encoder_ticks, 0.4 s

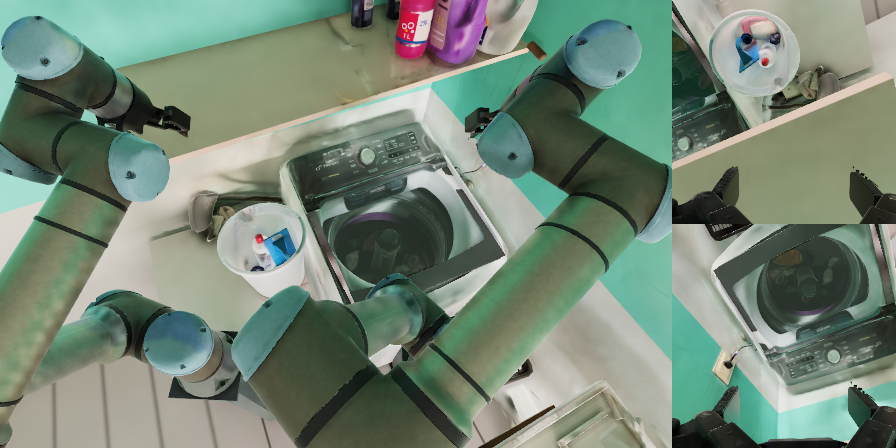R joints 45 -127 110 -96 -70 -41, 379 -333 74, 48 0 -87, -2 100 -1, 88. L joints 71 -127 113 -103 -82 -15, 369 331 65, 47 0 -88, 1 100 0, 88. Camera -175 -47 603, 53 3 -85, 5 -100 -1
2561,604,3303,960,1251,1578,88,2861,602,3332,875,1115,1875,88

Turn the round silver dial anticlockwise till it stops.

2607,690,3313,867,1242,1621,88,2861,602,3332,875,1115,1875,88
